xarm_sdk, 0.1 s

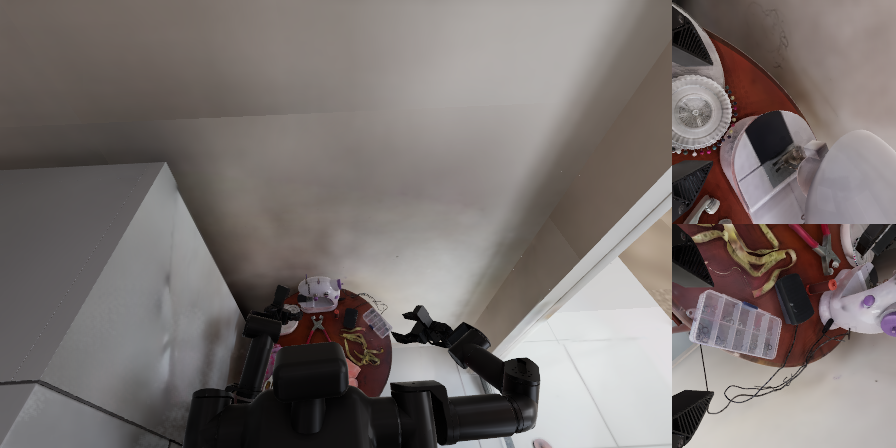R 417 -318 82, 48 57 -67, 77 -64 0, 89. L 522 137 42, 53 -24 -81, -41 -91 0, 83. Camera -113 -70 1346, 66 -1 -75, -3 -100 -2
right.set_servo_cartesian([417.4, -317.7, 82.2, 179.9, -48.3, 50.0])
right.set_gripper_position(737)
left.set_servo_cartesian([522.2, 137.1, 41.8, 179.9, -35.8, -24.0])
left.set_gripper_position(687)

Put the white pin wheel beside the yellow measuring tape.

right.set_servo_cartesian([417.5, -317.7, 82.2, 179.9, -48.2, 50.0])
left.set_servo_cartesian([524.0, 135.2, 34.4, 179.9, -35.3, -24.0])
left.set_gripper_position(691)
